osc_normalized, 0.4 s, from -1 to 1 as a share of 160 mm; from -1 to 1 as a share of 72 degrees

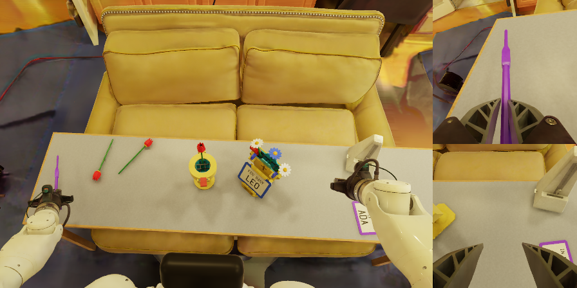R 386 -434 469, 50 -1 -87, -2 -100 0, 44. L 393 624 274, 67 34 -66, 24 -94 -25, 10. Camera 12 -34 1450, 46 2 -89, 4 -100 -1

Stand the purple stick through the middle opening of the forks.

[0.000, 0.000, 0.000, 0.000, 0.000, 0.000, -0.04, 0.100, -0.517, 0.458, 0.206, 0.158, -0.324, 1.00]
